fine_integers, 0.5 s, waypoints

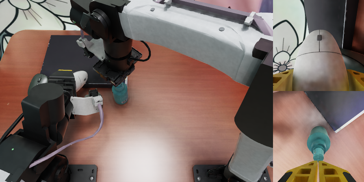R 242 72 138, 8 9 -99, 78 -62 0, 0. L 233 211 109, 88 6 -46, -47 8 -88, 60. Camera -29 18 581, 46 1 -89, 0 -100 -1
24181,7187,13805,-27792,-13415,-1736,0,23318,21143,10930,-15006,15644,-8412,5982

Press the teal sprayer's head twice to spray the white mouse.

24489,7561,14948,-27646,-13340,-2076,0,23498,17576,12747,-15062,18140,-12229,5392
